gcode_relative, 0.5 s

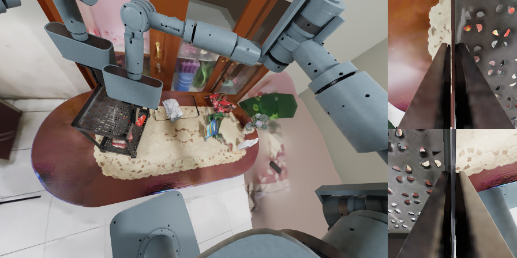R 597 -29 309, -24 13 -96, -49 -87 0, 2. L 781 57 311, 0 0 -100, -49 -87 0, 2. Base. Head -27 68. Camera 340 -22 784, 30 -40 -86, -34 -89 29

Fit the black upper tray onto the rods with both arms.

T1 G91 G1 X-0.5 Y-0.8 Z-0.4 A0.0 B-0.1 C-0.2 S0.0
T2 G91 G1 X0.3 Y-0.8 Z0.5 A0.2 B-0.1 C0.1 S0.0
